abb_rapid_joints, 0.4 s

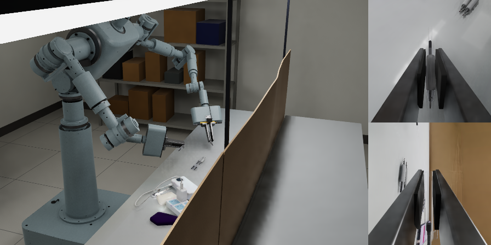R joints -8 88 -25 -94 -47 80 17, 364 34 91, 85 48 -20, 23 0 97, 9. L joints -7 36 6 -110 -40 24 -16, 448 241 51, 35 -56 -75, -85 -52 -1, 10. Camera 1001 -1676 867, -32 88 -34, 94 34 0
T_ROB_R: MoveAbsJ [-7.6,88.1,-24.8,-94.5,-47.1,80.2,17.1], vmax, fine, tool0;
T_ROB_R: g_MoveTo 9.1;
T_ROB_L: MoveAbsJ [-6.7,36.4,5.5,-109.8,-39.9,24.4,-16.4], vmax, fine, tool0;
T_ROB_L: g_MoveTo 10.4;

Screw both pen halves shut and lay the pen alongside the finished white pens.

T_ROB_R: g_MoveTo 3.5;
T_ROB_L: MoveAbsJ [-13.5,33.6,3.6,-107.8,-60.0,30.6,-1.4], vmax, fine, tool0;
T_ROB_L: g_MoveTo 4.9;
